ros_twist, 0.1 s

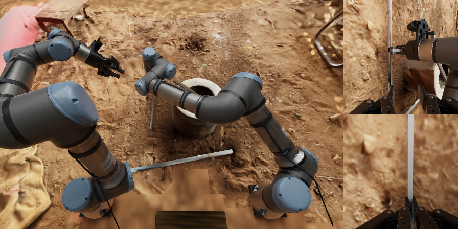R 631 163 45, 0 2 -100, -2 -100 -2, 8. L 569 316 275, 1 -70 -72, 0 -72 70, 44. Camera -91 35 941, 52 1 -85, 0 -100 -1

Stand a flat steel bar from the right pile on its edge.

right_twist: {linear: {x: 0.000, y: 0.003, z: 0.004}, angular: {x: 0.00, y: 0.00, z: 0.00}}
right_gripper: {position: 0.000}
left_twist: {linear: {x: 0.000, y: 0.000, z: 0.000}, angular: {x: 0.00, y: 0.00, z: 0.00}}
left_gripper: {position: 0.044}
